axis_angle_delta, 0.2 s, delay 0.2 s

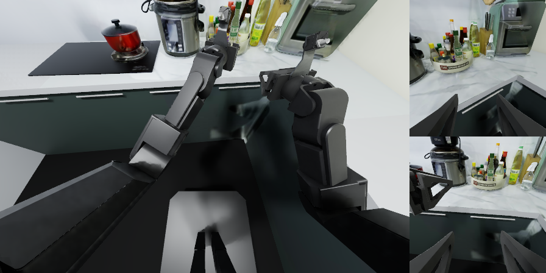R 562 -179 216, 96 20 -20, 20 -98 0, 59. L 699 -59 228, 88 -46 -10, -46 -89 -1, 49. Base. Camera 220 27 424, 50 0 -87, 0 -100 0

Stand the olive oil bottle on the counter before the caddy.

right position: 0.0 0.0 0.0; rotation: 0.09 -0.99 0.14 0.1; gripper: 5.9
left gripper: 4.9
base: 1.9 -0.2 -0.1
